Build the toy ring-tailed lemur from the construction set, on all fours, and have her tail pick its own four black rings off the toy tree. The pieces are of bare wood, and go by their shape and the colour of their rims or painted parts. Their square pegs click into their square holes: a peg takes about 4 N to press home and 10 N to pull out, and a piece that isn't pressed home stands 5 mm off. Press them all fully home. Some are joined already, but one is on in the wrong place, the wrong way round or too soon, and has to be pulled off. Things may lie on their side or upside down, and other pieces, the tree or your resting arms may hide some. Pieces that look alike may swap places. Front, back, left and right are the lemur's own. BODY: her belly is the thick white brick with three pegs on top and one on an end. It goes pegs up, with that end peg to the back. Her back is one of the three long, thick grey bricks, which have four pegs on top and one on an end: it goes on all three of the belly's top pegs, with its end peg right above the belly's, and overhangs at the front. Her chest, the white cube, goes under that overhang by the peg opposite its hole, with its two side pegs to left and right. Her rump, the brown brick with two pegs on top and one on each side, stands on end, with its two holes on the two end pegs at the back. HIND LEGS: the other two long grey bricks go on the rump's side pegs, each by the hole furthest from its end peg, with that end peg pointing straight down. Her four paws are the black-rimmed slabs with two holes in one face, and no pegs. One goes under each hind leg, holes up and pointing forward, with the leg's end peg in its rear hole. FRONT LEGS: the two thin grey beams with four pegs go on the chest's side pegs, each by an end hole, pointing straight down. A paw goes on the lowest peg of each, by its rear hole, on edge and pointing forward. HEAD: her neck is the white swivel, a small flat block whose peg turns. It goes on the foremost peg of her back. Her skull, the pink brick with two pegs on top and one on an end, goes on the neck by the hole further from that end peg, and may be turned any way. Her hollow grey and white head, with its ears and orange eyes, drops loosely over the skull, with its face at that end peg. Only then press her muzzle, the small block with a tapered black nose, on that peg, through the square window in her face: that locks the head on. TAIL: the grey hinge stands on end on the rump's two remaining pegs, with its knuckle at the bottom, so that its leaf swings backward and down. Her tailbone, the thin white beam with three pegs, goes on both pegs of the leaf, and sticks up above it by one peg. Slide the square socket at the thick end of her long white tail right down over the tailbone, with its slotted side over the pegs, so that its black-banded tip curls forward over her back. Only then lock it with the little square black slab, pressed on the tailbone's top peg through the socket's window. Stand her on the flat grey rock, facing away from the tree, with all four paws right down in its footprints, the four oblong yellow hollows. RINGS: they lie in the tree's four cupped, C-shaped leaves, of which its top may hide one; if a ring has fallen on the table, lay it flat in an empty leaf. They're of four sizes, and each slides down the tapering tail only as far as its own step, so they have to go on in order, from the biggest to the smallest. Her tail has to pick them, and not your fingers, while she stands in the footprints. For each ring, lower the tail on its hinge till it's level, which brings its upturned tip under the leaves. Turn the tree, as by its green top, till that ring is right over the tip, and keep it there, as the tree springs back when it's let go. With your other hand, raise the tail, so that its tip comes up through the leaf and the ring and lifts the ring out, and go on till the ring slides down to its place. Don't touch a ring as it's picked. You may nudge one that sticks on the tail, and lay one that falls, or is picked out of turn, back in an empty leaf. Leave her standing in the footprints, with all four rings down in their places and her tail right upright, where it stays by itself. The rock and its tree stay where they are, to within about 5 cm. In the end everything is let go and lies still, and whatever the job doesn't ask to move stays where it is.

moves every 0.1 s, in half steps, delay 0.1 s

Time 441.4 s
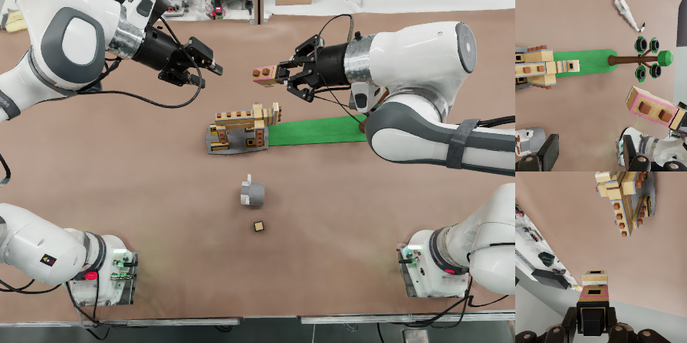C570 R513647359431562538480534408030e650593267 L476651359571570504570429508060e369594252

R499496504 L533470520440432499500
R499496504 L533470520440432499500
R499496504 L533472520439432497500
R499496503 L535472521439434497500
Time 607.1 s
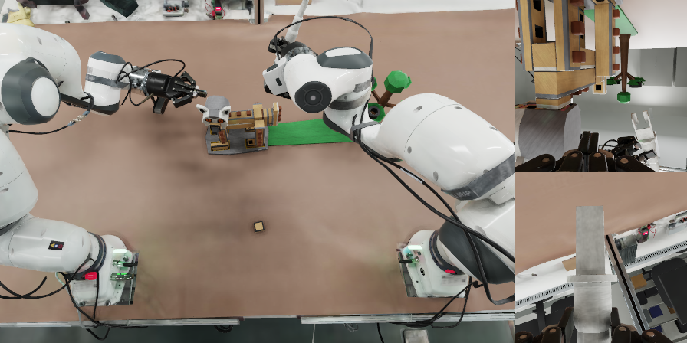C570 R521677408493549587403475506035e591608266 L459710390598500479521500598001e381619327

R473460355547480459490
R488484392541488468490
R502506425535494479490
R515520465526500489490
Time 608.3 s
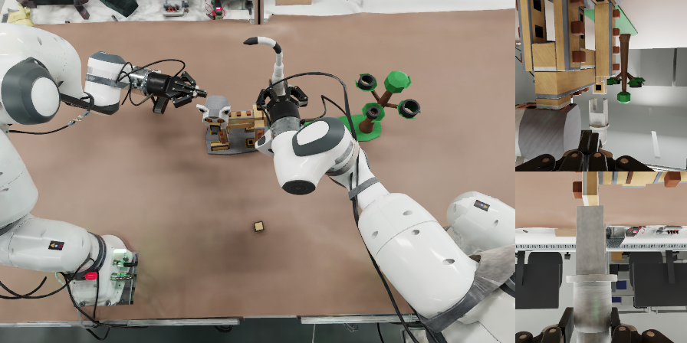C570 R514683381491528595400502491035e586622236 L459710390598500479521500598001e381619327

R506488504
R506488504
R506488504
R504492505
R504498505505498502490
R503504503
R501506502506500500490
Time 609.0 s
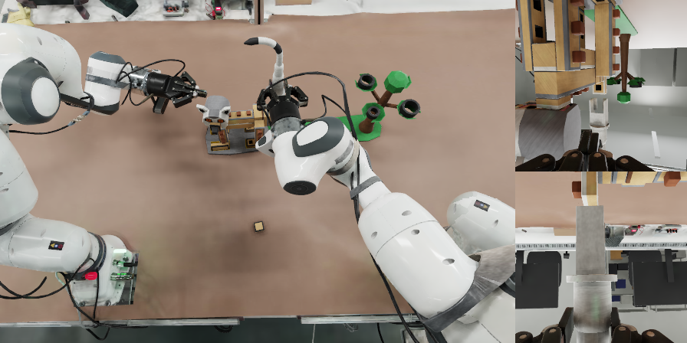C570 R514683381491528596401501490035e586622236 L459710390598500479521500598001e381619327

R503506501506500500490
R503502501
R503498503
R503496503
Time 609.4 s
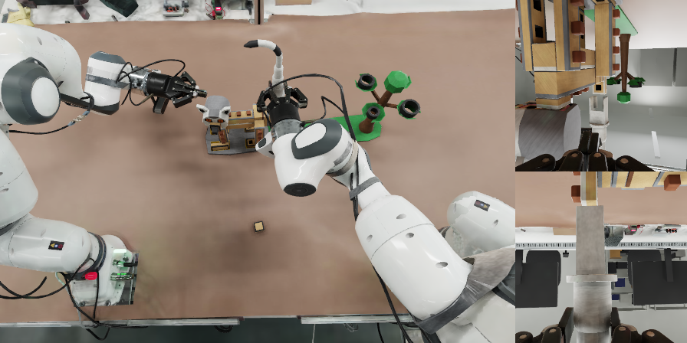C570 R514684381490527596401501490035e585624235 L459710390598500479521500598001e381619327

R503498503
R503498503
R503498503
R503498503
R503502503
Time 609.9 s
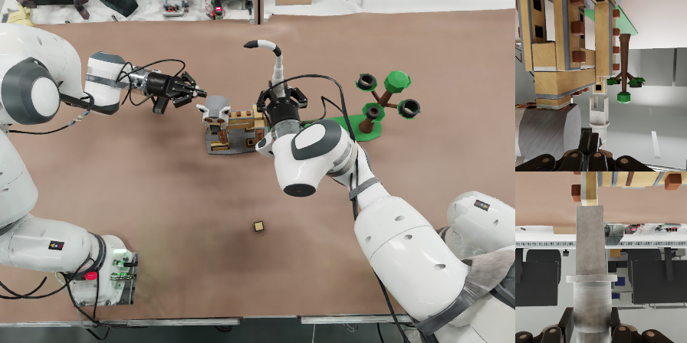C570 R514684381490526596401501490035e584625235 L459710390598500479521500598001e381619327

R503506503
R503506501
R503504501
hold
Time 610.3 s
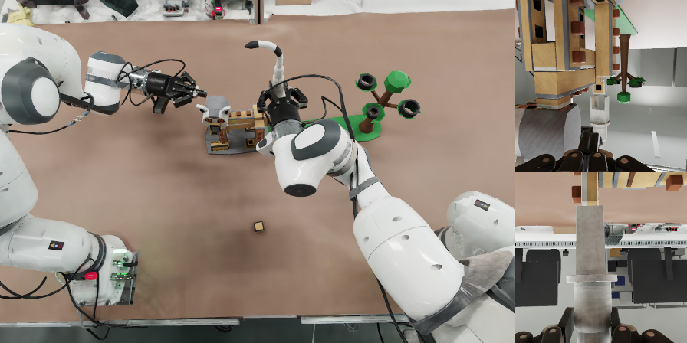C570 R514685381490526596401501490035e584625235 L459710390598500479521500598001e381619327

hold
hold
hold
hold
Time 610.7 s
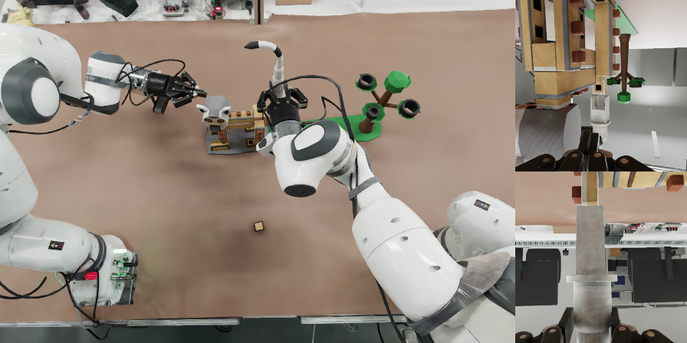C570 R514685381490525596401501490035e583626234 L459710390598500479521500598001e381619327

R500502500
R500506500
R500506500
R500504500
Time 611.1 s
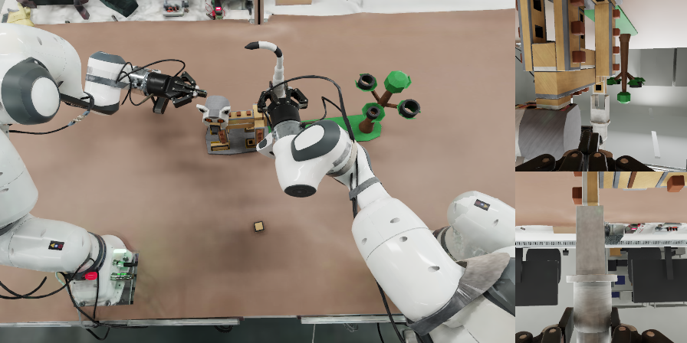C570 R514685381490525596401501490035e583626234 L459710390598500479521500598001e381619327

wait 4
R500502500
R500504500
R500506500
R500506500
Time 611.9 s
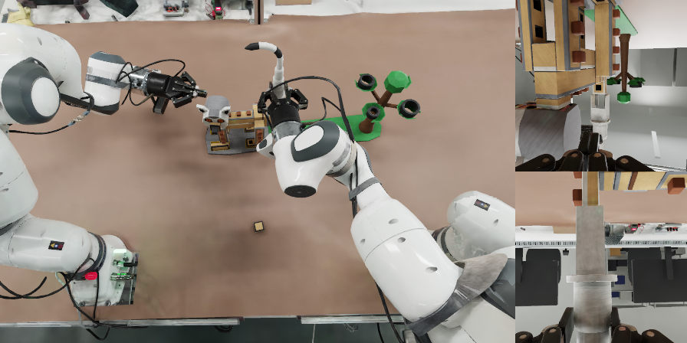C570 R514686381490525596401501490035e583627234 L459710390598500479521500598001e381619327

R500508500
R500506500
R500506500
R500506500
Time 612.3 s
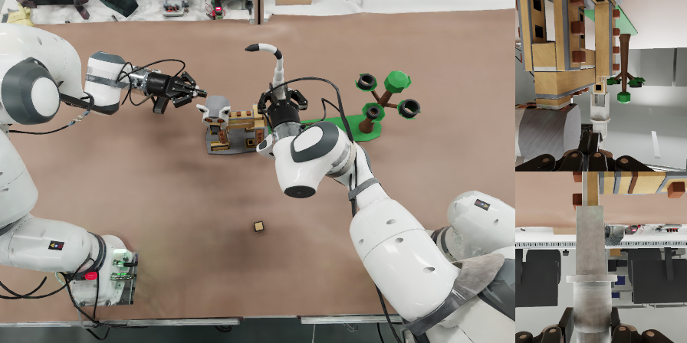C570 R514687381490525596401501490035e583627234 L459710390598500479521500598001e381619327

R500504500
hold
hold
hold
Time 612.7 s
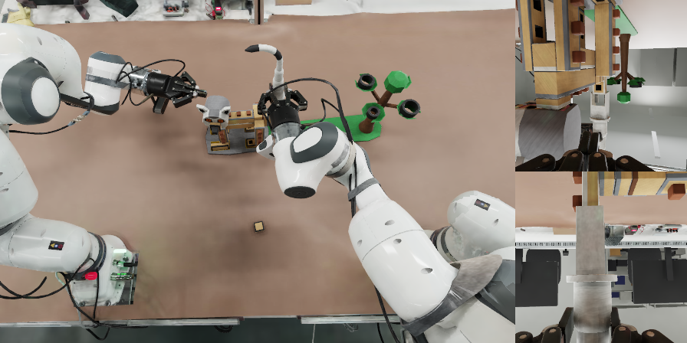C570 R514687381490525596401501490035e582628234 L459710390598500479521500598001e381619327

R501514502
R501524502
R501536502
R498542501
R498540501
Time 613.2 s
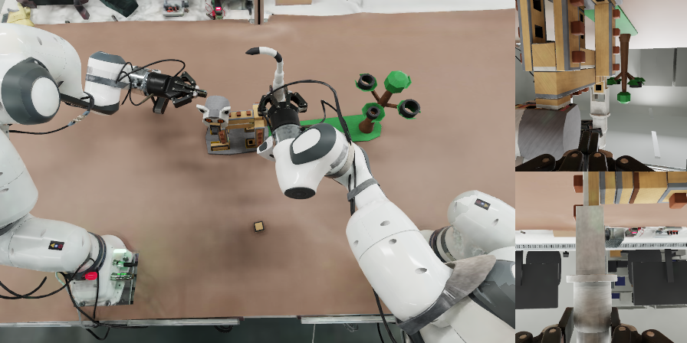C570 R515691381490526596401501490035e581629234 L459710390598500479521500598001e381619327

R496534501
R494530500
R494530500
R493538498
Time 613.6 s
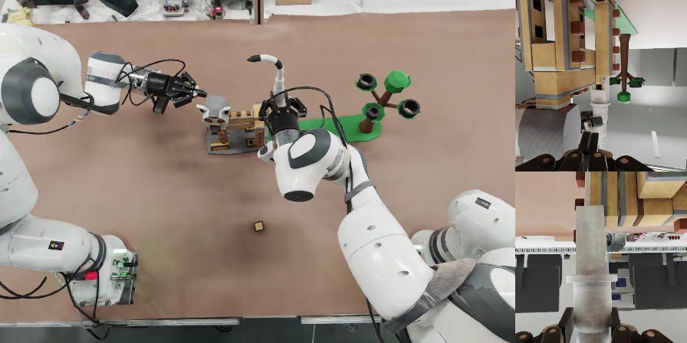C570 R515697381491525596400501490035e578634233 L459710390598500479521500598001e381619327

R493550498496500499490
R494558496494498500490e484514510
R492552496491498499490
R490534495492498501490
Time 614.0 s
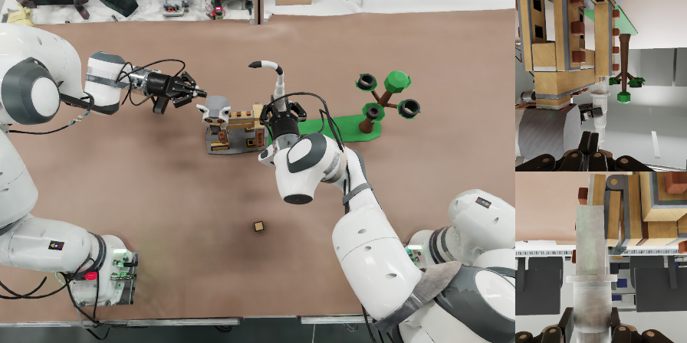C570 R516702381491525596400501491035e576637233 L459710390598500479521500598001e381619327

R488532491491498499490
R488532491491498499490
R486514497496498499490
R485498499500498500490
R485498499
R485498499
R485498499
R485498499
R485498499
R485498499
R487498500
R489498500
